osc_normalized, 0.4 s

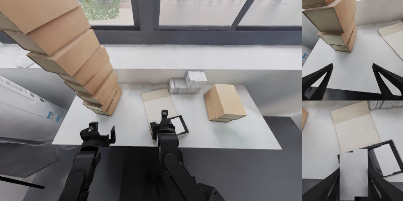R 353 -30 129, 54 3 -84, -1 -100 -5, 52. L 342 274 148, 82 10 -56, 2 -99 -16, 99. Base. Camera 216 23 650, 50 0 -86, 0 -100 0

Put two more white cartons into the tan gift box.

[-0.053, 0.013, -0.204, -0.020, 0.052, 0.033, 0.07, 0.000, 0.000, 0.000, 0.000, 0.000, 0.000, -0.98, 0.000, 0.000, 0.000]
